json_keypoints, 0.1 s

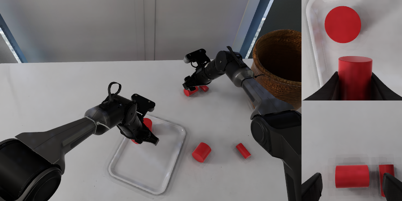R 589 -153 73, 42 26 -87, 52 -85 0, 72. L 356 60 76, 22 -15 -96, -56 -83 0, 34. Camera -13 28 730, 62 -1 -79, -2 -100 0
{"right": {"points": [538.2, -184.3, 177.2, 564.7, -113.7, 73.2, 612.7, -192.1, 72.8]}, "left": {"points": [330.2, 78.3, 191.9, 341.1, 37.9, 76.3, 371.4, 82.6, 76.1]}}

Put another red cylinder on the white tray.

{"right": {"points": [543.6, -182.3, 139.7, 569.2, -111.2, 35.5, 618.0, -190.3, 35.1]}, "left": {"points": [330.7, 78.4, 152.1, 349.8, 52.3, 36.1, 361.0, 68.9, 36.0]}}
